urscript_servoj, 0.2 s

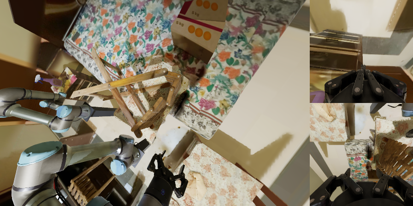R joints 23 -114 104 -92 -64 -62, 372 -584 1004, 47 2 -88, 2 100 3, 87. L joints 187 -36 119 -206 -94 5, -191 949 463, -1 55 -84, -100 -2 0, 0. Camera 555 -513 1458, -6 28 -96, 54 -80 -27
servoj([0.4019, -1.9857, 1.8208, -1.6099, -1.1174, -1.0772]) # right
rq_move(1) # right
servoj([3.2611, -0.6359, 2.0823, -3.5994, -1.6343, 0.0910]) # left
rq_move(255) # left

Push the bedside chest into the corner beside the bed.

servoj([3.2556, -0.6372, 2.1109, -3.6339, -1.6257, 0.0742]) # left
